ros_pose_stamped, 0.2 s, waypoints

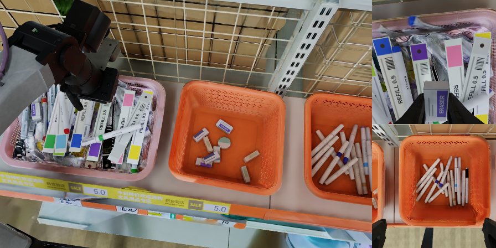R 272 -353 298, 46 1 -89, 1 -100 -1, 90. L 354 206 172, 22 -6 -97, -11 -99 3, 19. Camera 53 -14 803, 37 5 -93, 13 -99 0
right_pose: {position: {x: 0.2722, y: -0.3525, z: 0.2979}, orientation: {x: -0.972, y: -0.005, z: -0.236, w: 0.005}}
right_gripper: {position: 0.0896}
left_pose: {position: {x: 0.3539, y: 0.2059, z: 0.1718}, orientation: {x: 0.992, y: -0.052, z: 0.113, w: 0.022}}
left_gripper: {position: 0.0191}

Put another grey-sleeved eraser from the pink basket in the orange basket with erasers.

right_pose: {position: {x: 0.2721, y: -0.3525, z: 0.2979}, orientation: {x: -0.972, y: -0.005, z: -0.236, w: 0.005}}
left_pose: {position: {x: 0.3703, y: 0.1668, z: 0.1729}, orientation: {x: 0.989, y: -0.078, z: 0.126, w: 0.030}}
left_gripper: {position: 0.0137}
